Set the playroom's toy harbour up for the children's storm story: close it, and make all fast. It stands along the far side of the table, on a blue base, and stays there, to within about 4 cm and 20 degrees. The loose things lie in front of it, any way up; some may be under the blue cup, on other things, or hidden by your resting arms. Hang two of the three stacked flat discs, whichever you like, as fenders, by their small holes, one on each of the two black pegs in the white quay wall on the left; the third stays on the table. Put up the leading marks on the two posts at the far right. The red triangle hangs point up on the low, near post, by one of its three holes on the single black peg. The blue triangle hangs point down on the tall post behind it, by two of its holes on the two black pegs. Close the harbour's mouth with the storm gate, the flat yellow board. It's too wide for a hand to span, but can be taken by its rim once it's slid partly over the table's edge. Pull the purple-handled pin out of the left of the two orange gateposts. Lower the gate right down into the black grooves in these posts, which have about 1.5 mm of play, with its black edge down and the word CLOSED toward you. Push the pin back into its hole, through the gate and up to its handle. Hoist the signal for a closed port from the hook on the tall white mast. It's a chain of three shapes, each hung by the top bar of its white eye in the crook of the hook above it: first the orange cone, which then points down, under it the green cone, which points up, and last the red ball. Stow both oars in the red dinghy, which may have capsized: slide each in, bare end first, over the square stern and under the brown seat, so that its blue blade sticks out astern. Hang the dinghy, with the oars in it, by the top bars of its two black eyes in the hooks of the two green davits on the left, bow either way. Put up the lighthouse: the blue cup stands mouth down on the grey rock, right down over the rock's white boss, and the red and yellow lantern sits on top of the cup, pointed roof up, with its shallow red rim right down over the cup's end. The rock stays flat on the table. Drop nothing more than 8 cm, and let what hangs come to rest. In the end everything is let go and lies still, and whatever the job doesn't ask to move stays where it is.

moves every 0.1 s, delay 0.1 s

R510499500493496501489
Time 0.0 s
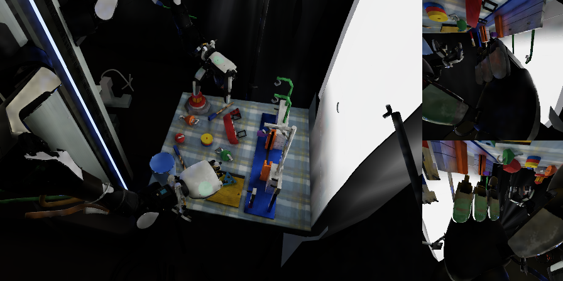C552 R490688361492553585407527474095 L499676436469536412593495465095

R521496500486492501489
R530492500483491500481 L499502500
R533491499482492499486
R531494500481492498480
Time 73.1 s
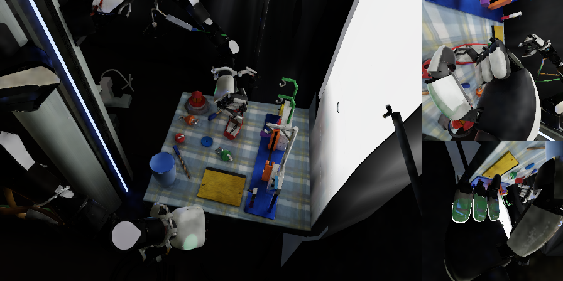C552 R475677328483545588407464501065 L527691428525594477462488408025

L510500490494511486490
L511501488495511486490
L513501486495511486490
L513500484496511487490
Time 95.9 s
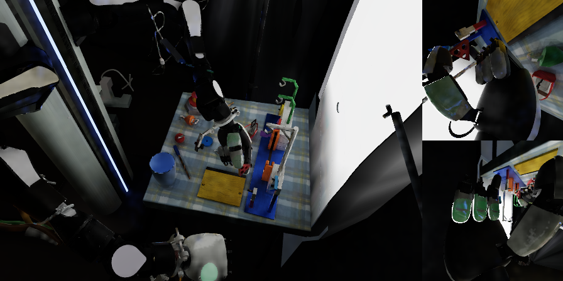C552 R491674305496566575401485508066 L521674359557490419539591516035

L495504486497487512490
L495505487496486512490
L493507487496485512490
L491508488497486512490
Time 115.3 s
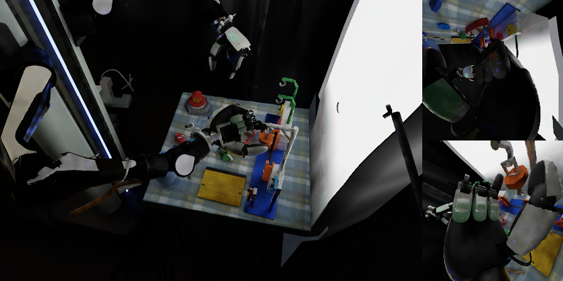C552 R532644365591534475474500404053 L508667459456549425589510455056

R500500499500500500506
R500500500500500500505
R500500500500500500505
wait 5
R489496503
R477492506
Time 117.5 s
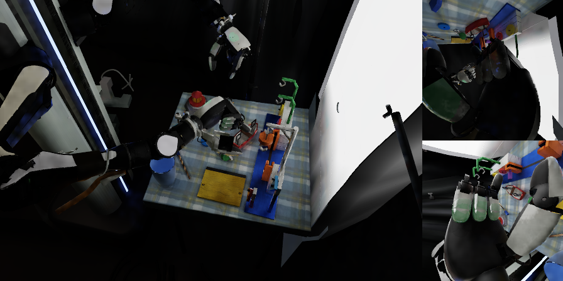C552 R519655371557582495464520409056 L508667459456549425589510455056

R498515507510502515500
R499514507509502514500
R499515508510502515496
R499515508509502515500
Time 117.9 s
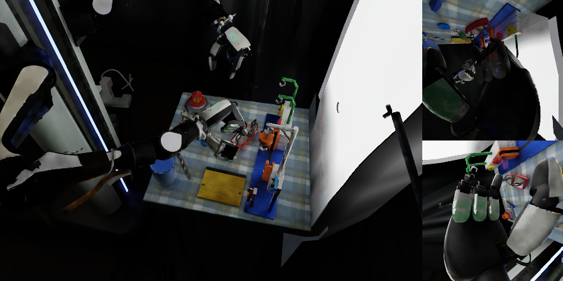C552 R517663374534594508454524414056 L508667459456549425589510455056

R499515509509502514500
R499514511509502514500
R498515512509503516500
R498514512509503515500
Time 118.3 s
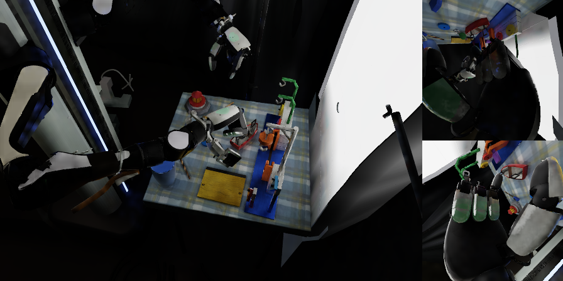C552 R515669377515597519446524419056 L508667459456549425589510455056

R499514512508503515500
R498515512508504516500
R499514513507504515500
R498514514508504515500
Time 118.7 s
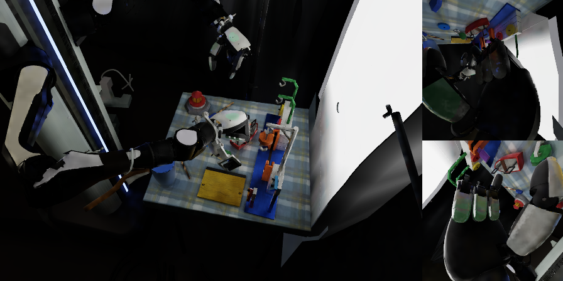C552 R513676381490594532435519427056 L508667459456549425589510455056

R499515514507505515500
R498516514507506516500
R498517513507505516500
R498517513507505516500
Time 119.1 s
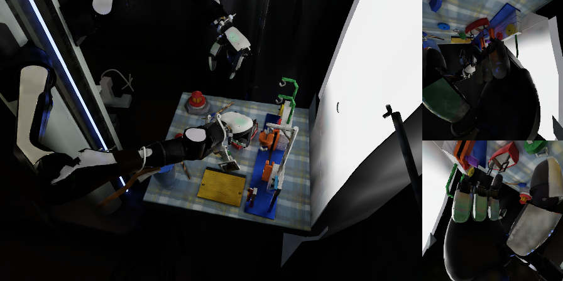C552 R512680385475587543426512434056 L508667459456549425589510455056

R498517511506505515500
R499515509504504513500
R499511507502502508500
R501509504
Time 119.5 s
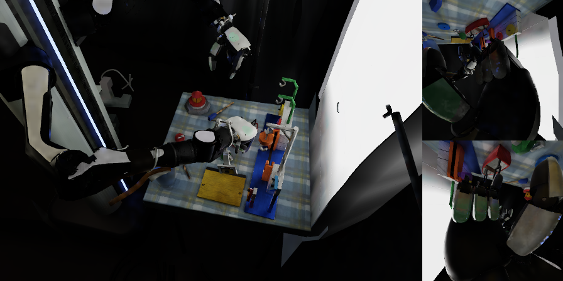C552 R511687389461576552420500440056 L508667459456549425589510455056

R500509503
R500509502501500501500
R499509501
R500508501501501502500
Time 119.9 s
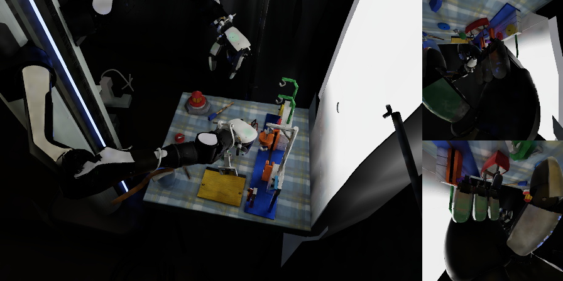C552 R511689389461576552420500440056 L508667459456549425589510455056

R499508502
R500506502
R499503502
hold
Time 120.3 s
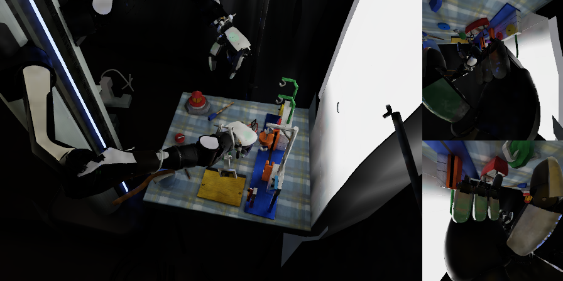C552 R511692389460575553420499440056 L508667459456549425589510455056

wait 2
R501507500499497500500
R501512499499494499500
R501513499500495500500
R500511501501497501500
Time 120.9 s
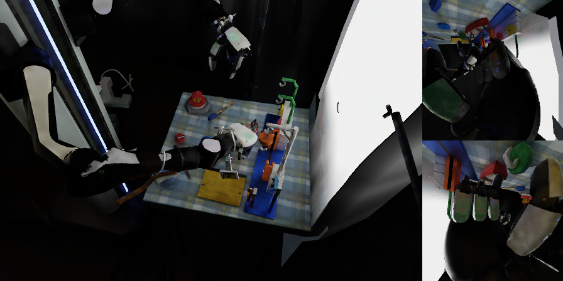C552 R511694389459576550422500437056 L508667459456549425589510455056

R500509501
R500508501500498500500
R500508501
R500508501
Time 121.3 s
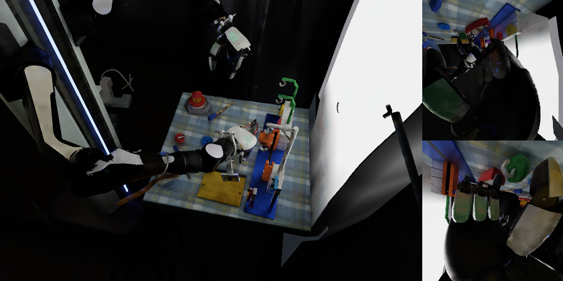C552 R511698389457576549424500435056 L508667459456549425589510455056

R500508501
R499505501
R499502501
R500501500500500500465
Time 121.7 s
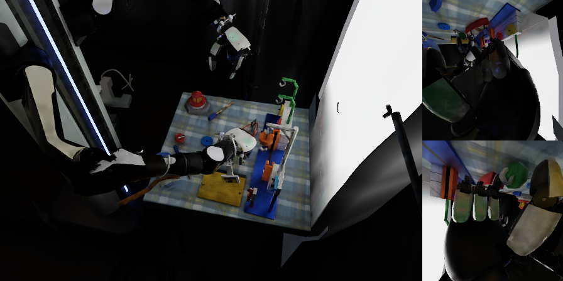C552 R511700389457576549424500435056 L508667459456549425589510455056

R500500500500500500465
R500500500500500500475
R500500500500500500489
R500500501500500500489
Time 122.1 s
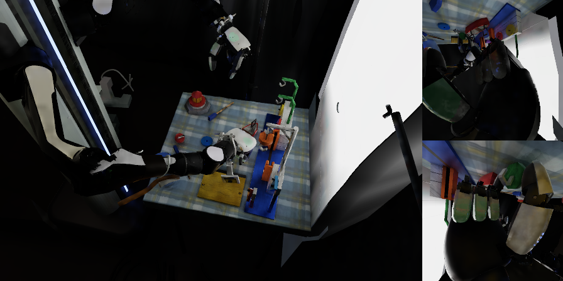C552 R511700389457576549424500435035 L508667459456549425589510455056

R500500501500500500489
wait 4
R500493500500501500490
R500486500500502500490
R500485500499508500490
R500486499498513501490
R499491497497517501490
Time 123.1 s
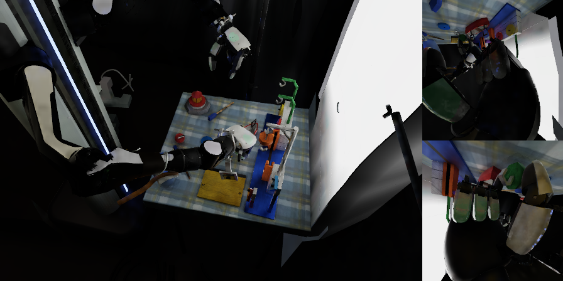C552 R510697390460575553419497442035 L508667459456549425589510455056

R499493497497518500490
R497496498499518499490
R497497497499518498490
R495500497500518498490
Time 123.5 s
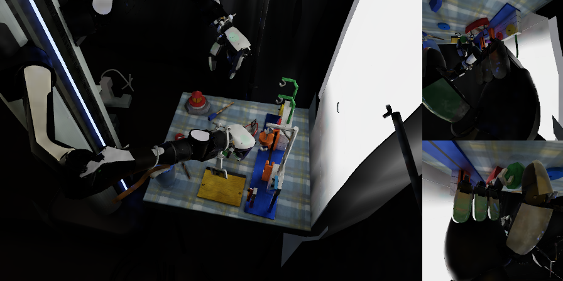C552 R510695390472576558408496461035 L508667459456549425589510455056

R494503496500518498490
R495505495499515497490
R496505496500513498490
R497506497500509498490
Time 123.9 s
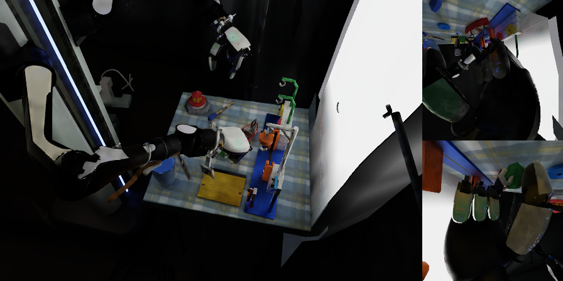C552 R509696389487576564402498482035 L508667459456549425589510455056

R498507498500506499490
R499506499
R499506500
R499506501
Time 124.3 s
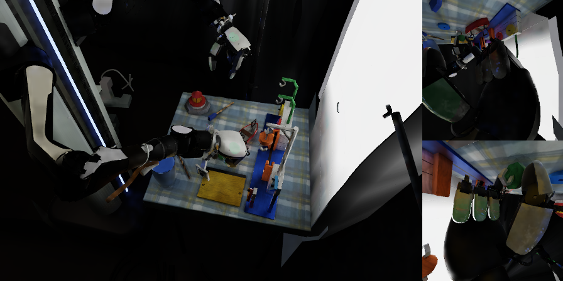C552 R508698388493576565401499490035 L508667459456549425589510455056

R500508500
R501505499
R501502498
R501500498
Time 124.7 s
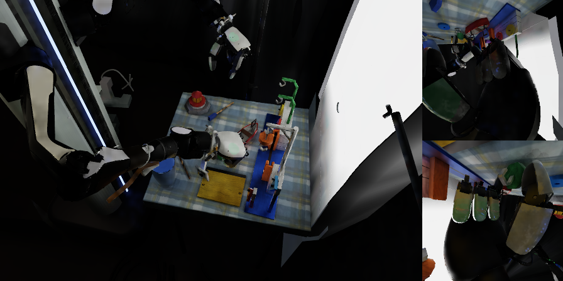C552 R508700389492576565401499489035 L508667459456549425589510455056

hold
R501500498
R501500498
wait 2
R501500499500500500522
R500500500500500500522
R500500500500500500514
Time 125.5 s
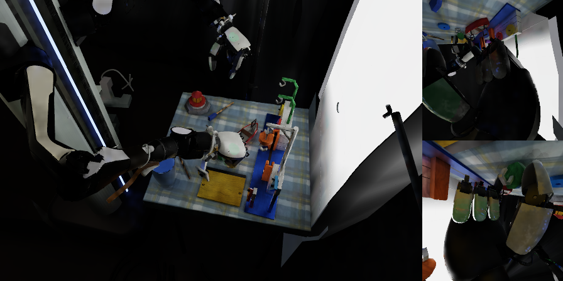C552 R508700389493576565401499490038 L508667459456549425589510455056

R499500500500500500509
R500500500500500500506
R500500501500500500505
R499500501500500500505
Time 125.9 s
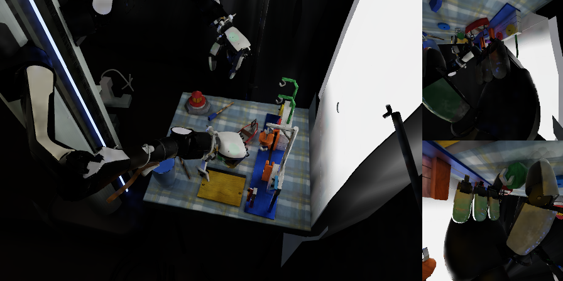C552 R508700388493576565401499490045 L508667459456549425589510455056

hold
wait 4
L500506488500498498500
L499512477499496496500
L496514468497494497500
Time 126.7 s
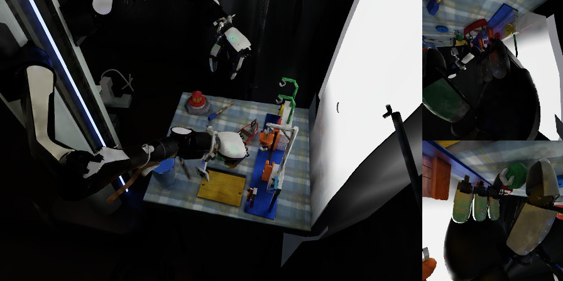C552 R508700388493576565401500490046 L510668458460553425590506456056

L493515465496495499500
L493513466496495500500
L494512467497496500500
R500488500 L494511466497496500500
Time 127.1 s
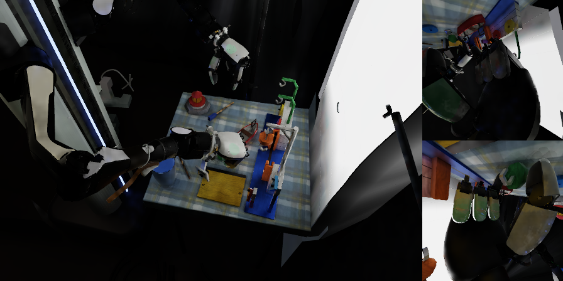C552 R508700388493576565401500490046 L510673447469555422593499463056

R500476500 L494510465497496500500
R499469493504501501500 L495509463497495500500
R497468482507501503500 L495509462498495500500
R492477468507502505500 L494507463498495500500
